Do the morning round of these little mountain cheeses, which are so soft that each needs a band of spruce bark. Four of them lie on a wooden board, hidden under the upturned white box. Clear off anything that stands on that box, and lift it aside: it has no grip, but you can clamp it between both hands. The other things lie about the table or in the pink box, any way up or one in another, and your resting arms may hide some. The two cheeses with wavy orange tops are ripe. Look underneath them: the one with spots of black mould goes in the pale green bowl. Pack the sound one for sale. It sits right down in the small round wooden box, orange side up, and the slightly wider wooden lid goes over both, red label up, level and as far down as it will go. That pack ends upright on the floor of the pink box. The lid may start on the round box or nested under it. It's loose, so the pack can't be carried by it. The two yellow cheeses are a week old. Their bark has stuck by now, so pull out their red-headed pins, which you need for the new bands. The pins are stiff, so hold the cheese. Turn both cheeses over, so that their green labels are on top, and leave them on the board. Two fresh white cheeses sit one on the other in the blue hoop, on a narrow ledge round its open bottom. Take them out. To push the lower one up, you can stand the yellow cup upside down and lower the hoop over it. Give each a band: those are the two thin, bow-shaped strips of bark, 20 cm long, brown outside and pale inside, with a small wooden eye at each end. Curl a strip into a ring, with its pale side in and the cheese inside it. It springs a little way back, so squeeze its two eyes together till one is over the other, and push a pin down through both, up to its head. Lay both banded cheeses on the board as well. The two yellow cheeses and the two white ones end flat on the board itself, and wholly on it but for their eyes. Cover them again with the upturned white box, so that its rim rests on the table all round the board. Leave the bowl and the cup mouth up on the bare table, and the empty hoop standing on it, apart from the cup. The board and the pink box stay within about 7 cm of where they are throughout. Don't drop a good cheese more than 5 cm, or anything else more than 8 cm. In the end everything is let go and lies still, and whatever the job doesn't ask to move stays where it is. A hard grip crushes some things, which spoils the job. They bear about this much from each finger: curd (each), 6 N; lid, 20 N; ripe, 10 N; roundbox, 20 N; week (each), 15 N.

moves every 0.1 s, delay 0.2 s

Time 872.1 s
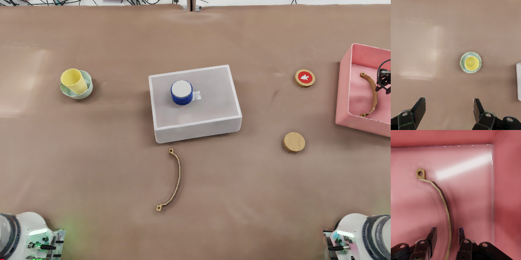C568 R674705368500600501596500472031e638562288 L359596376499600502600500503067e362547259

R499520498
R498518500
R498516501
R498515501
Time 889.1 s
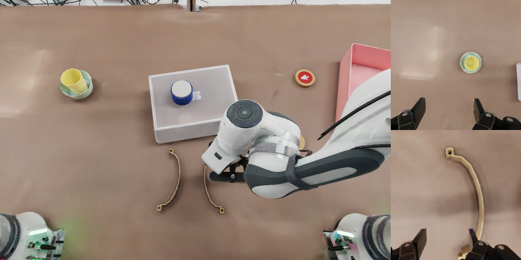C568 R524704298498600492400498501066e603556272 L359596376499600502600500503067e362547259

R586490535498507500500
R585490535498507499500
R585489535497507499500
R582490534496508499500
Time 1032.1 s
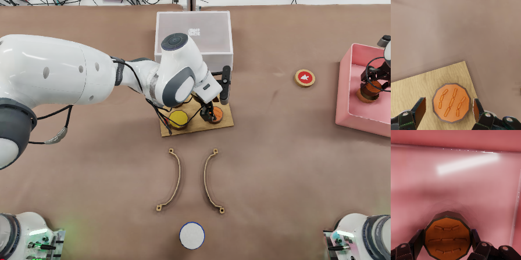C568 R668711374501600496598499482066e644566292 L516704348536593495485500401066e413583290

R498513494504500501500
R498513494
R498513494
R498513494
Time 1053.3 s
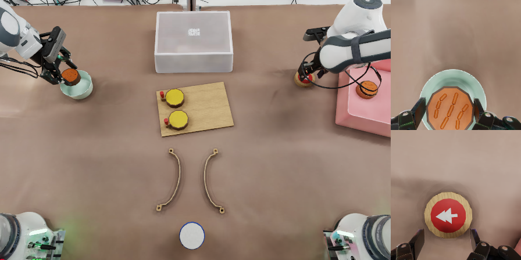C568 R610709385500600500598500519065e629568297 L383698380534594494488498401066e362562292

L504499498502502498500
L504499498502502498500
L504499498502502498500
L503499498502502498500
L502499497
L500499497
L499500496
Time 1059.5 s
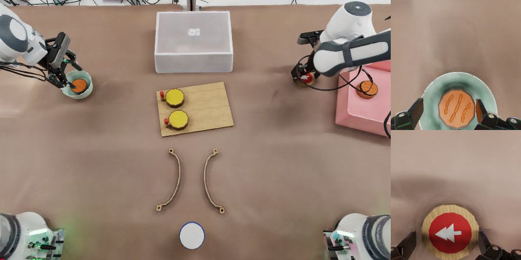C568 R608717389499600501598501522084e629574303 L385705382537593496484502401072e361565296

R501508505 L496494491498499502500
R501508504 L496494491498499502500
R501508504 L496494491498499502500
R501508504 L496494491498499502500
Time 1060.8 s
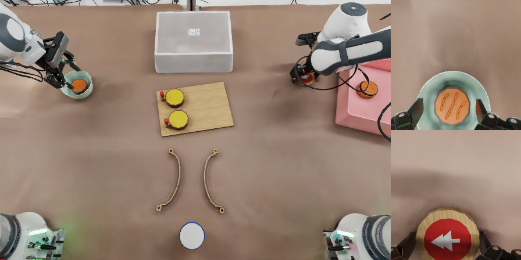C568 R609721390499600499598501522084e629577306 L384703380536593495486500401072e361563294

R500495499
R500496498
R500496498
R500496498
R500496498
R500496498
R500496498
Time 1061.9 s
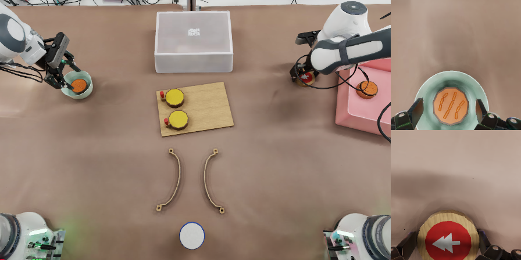C568 R608720391499600499597501523084e629577305 L384703380535593495486500401072e362563294

R501499496500500500494 L511499500500500500513
R500500495500500500494 L527496499500500501512
R501501494 L541493499501499502500
R501495494 L561489499501499503500
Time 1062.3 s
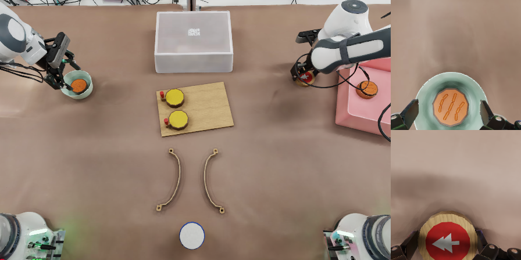C568 R608719392499600500597500523079e629576305 L385703379535593495486500401083e363563294

R501490495 L576487499502499503500
R501473494500503500500 L585485498502499504500
R501458493500505500500 L588485497502498504500
R504437489500508500500 L587486492502498504500
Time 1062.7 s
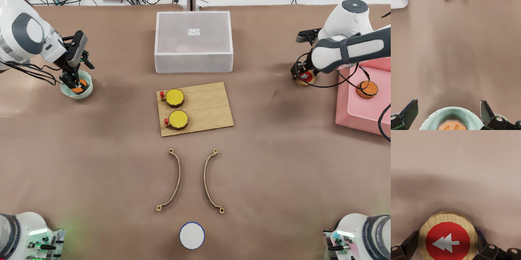C568 R608718392500600501597500523079e629575304 L402700378532595494487499401084e368562292

R507422485500512501500 L585486490502498503500
R521418477501515501500 L582486482502498503482
R535420470501517501500 L579486476501498503482
R555439461501518502500 L575486466501498503482
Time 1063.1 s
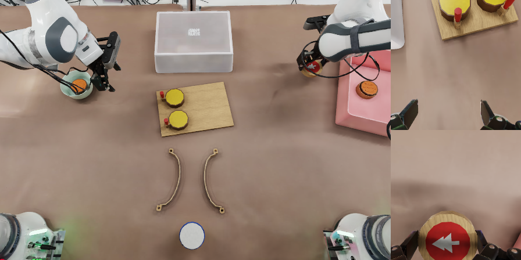C568 R610702394501600504598498518079e628568296 L429695373527596496488499401084e377561288

R568457456501518502500 L572486459501498503500
R577479453501516502500 L567487452502498503500
R581494452500514502500 L563488445502498503500
R580508455501514503500 L559489440502498503500
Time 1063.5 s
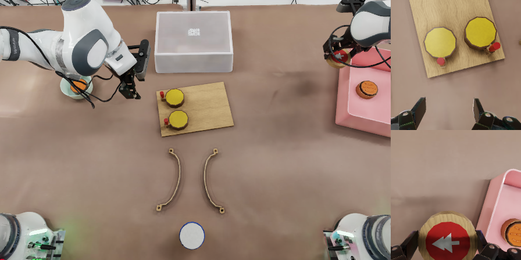C568 R629681385502600507600498500079e630556279 L454691359522598496490498400066e384559282

R577517459503514503500 L557489437501498503500
R566533465504514503500 L557488437501498503500
R556545470504514502500 L557488438501498503500
R537554479503513502500 L557489437501498503500
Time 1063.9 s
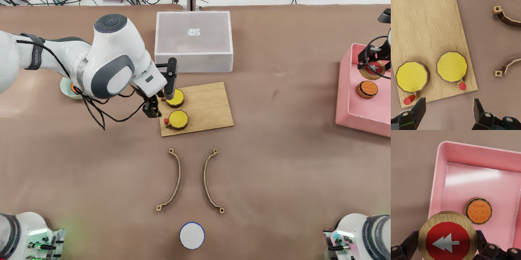C568 R652683375503600508599498488079e633553272 L470688341518598497492499400066e389557276

R522560488502511503500 L557489436500499503500
R509558497501509503500 L554488434499499504500
R503554502501508502500 L552486433499499504500
R501541504501506502500 L544485429499498504500
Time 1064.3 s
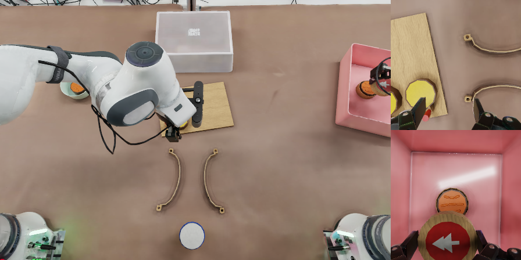C568 R665698366503599511597499477079e637555276 L488684317513599499494500400066e393556269

R501530504500504501500 L538484426499498504500
R501518504 L525484422499498504500
R502510505 L516483419500498504500
R502505506 L505482418500498504500
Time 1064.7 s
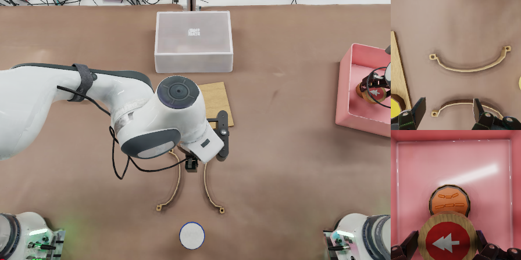C568 R665707366502599511597501474079e641559282 L498681297509600499496500400066e396556263

R502505506 L495483417500499504500
R502505506 L488485418500499504500
R501506505 L485487421500499505500
R501506505 L485493429500498504500
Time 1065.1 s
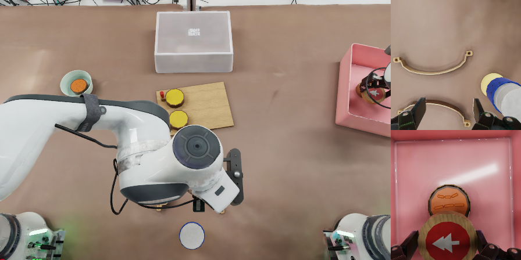C568 R665707366502599511596501473079e641559282 L500676271505600500498500400066e394554256

R501506504 L488497437500499504500
R501506504 L492509455
R501506504 L496519471
R501506504 L500521487
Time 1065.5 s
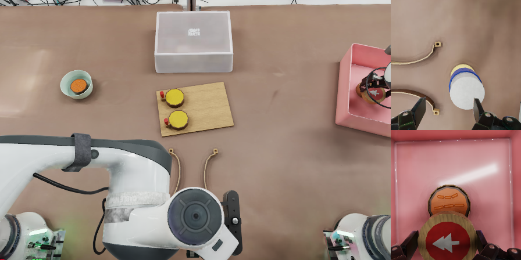C568 R665707366502599512596501473079e641559282 L495674249500600501499501400066e391551250

R501506504 L505520495
R501506504 L509515497
R501505504 L510511497
R501503503 L511507497
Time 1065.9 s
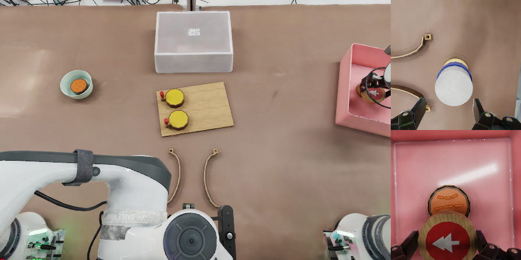C568 R665708367502599511596501472079e641559283 L492678244498600502499502400066e391551249

L511505497
L511505497
R500498500 L511505497
R499498499 L511505497
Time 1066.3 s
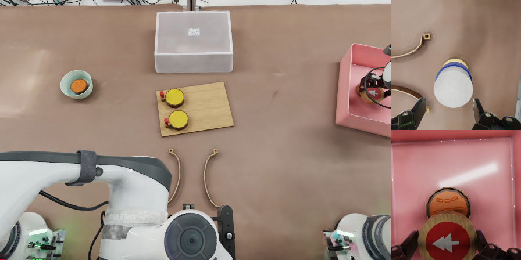C568 R665709368502599511596501472079e642560285 L492679244498600501499501400066e392552249

R499498499 L511505497
R499498499 L511505497
R500498498 L509504497
R500498498 L508503498
R500498498 L506501499
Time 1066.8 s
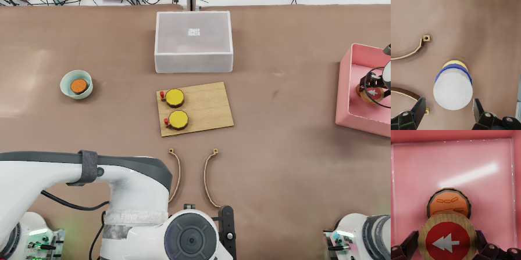C568 R665709368502599511596501472079e642560285 L493680244499600501499501400066e393552249

R500498498 L506499499
R500498498 L506498500
R500498498 L506497500
R500498498 L506497500
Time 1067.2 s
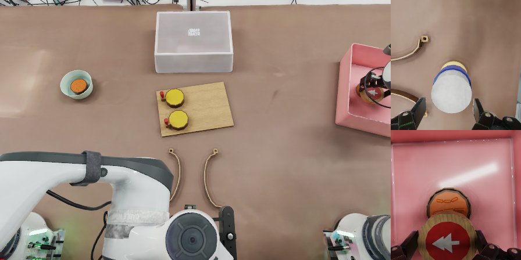C568 R665709368502599511596501472079e642560285 L493681244499600501499500400066e394552249

R500498498 L505498500
R500498498 L505498500
R500498498 L505498500
R500498498 L505498500
R499498498 L505498500
R499498498 L505498500
R499498498 L504498500
R499498498 L503499500
R499499498
R499499498
R499499498
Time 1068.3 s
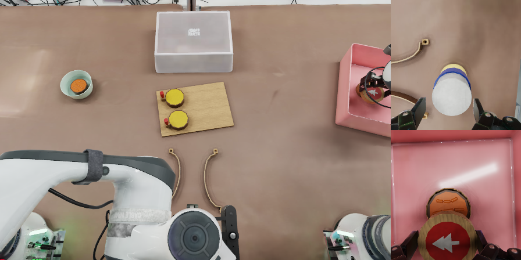C568 R665709368502599511596501472079e642560284 L495680244500600500499500400066e394553250

R499499498
R499500498
R499500498
R499500498
R499500498
R499500498
R499500498
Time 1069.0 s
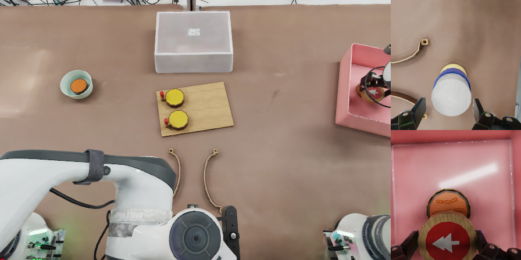C568 R665709368502599511596501472079e642560284 L495680244499600500499500400066e394553250

R499500498
R499500498
hold
hold
hold
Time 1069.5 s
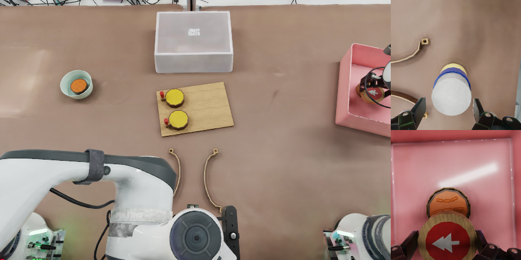C568 R665709367502599511596501472079e642560284 L495680244499600500499500400066e394553250

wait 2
R501499505502501500500 L500500500500500500518
R502499509504502499500 L500500500500500500518
R504499516506503499500 L500500500500500500518
R505500520507504498500 L500500500500500500507
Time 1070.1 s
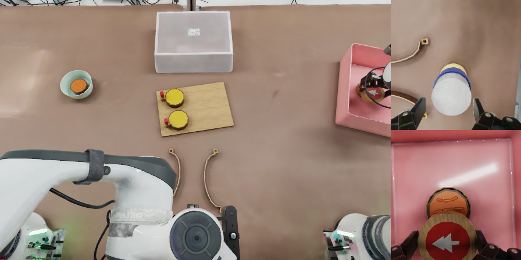C568 R665709368503599512596501472079e641560284 L495680244499600500499500400072e394553250

R505505517506504499500
R504512514504503499500
R503517509 L500500500500500500482
R503521507 L500500500500500500482
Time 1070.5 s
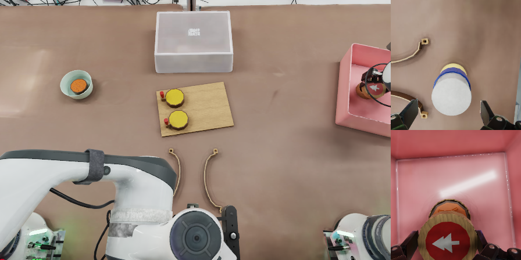C568 R666707372505598518595501469079e641560284 L495680244499600500499500400084e394553250

R503519506 L500500500500500500482
R503516506
R503513509
R504511512
